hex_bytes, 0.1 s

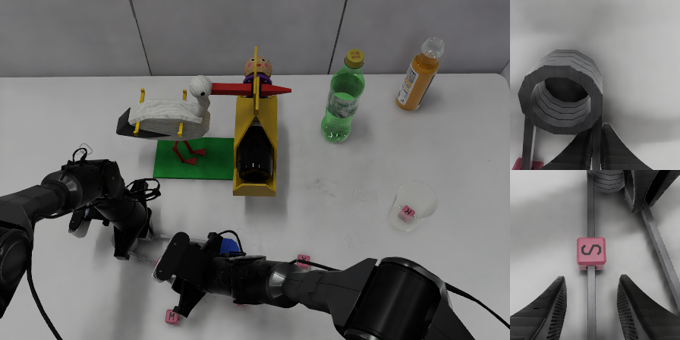R -136 848 238, -61 75 26, 39 -1 92, 35. L -205 862 313, 17 98 -3, 14 1 99, 6. Camera 879, 0 89 46, 100 0 0

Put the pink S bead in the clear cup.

8008008007F97FC802A3F800800800800800800FFF
